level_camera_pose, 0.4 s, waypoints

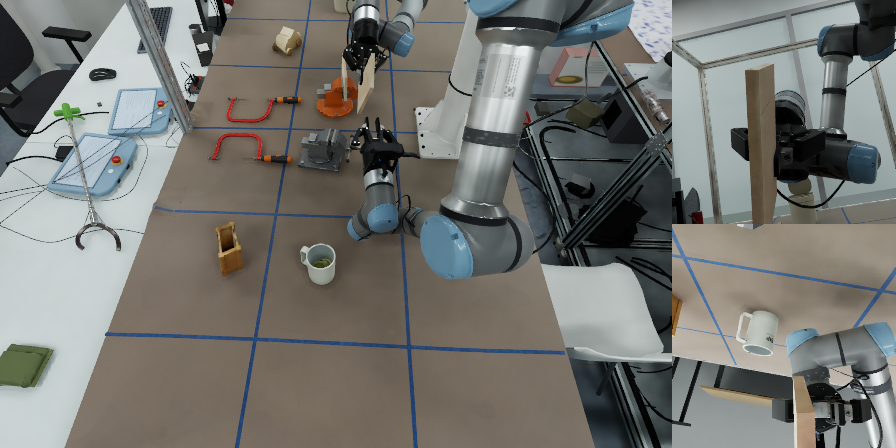R 76 673 967, -6 39 -92, 98 19 1, 10. L 99 728 850, -5 -19 98, 98 16 9, 29. Camera 998, 0 82 57, 100 0 0
R519668492494539408598519501010 L525682462495481598598516509029

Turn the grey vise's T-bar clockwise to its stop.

R513688478502586449600500504001 L531710458462525589589536528028
